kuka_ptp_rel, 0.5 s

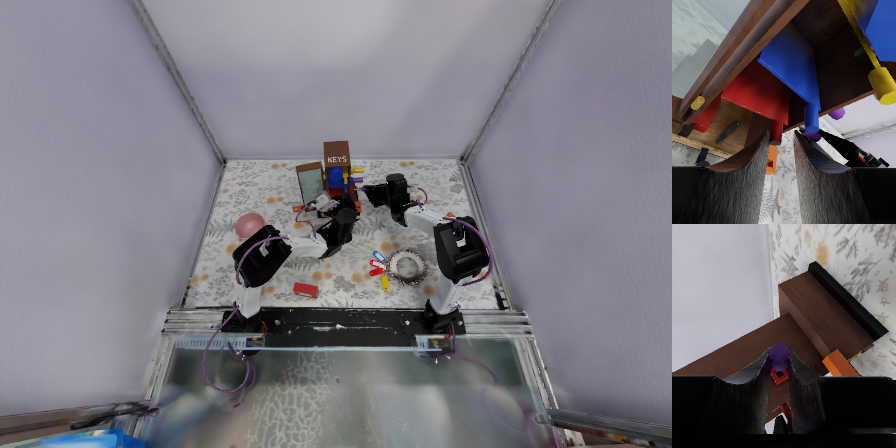R joints 19 103 61 12 -1 98, 472 -101 136, 81 30 -50, -52 -3 -85, 18. L joints -52 112 62 41 -57 -53, 410 -12 163, 99 10 -7, 12 -70 71, 24. Camera -173 -1 957, 51 2 -86, 1 -100 -2

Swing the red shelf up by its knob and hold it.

R: PTP_REL {A1 0.02, A2 -0.06, A3 -0.14, A4 0.16, A5 -0.12, A6 -0.07}
R: GRIP(0.0)
L: GRIP(24.4)
